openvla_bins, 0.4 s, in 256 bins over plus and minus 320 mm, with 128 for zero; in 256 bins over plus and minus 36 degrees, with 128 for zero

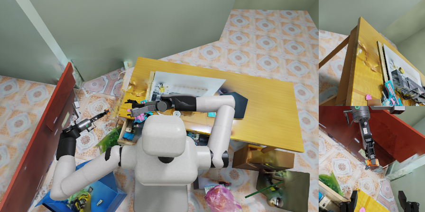R -195 16 1106, -87 8 49, -16 -98 -13, 69. L -363 42 1211, 58 -43 69, 68 -22 -70, 23. Camera 1829, 2 -45 -89

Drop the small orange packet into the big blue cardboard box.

128 128 128 128 128 128 255 64 185 156 85 54 55 56
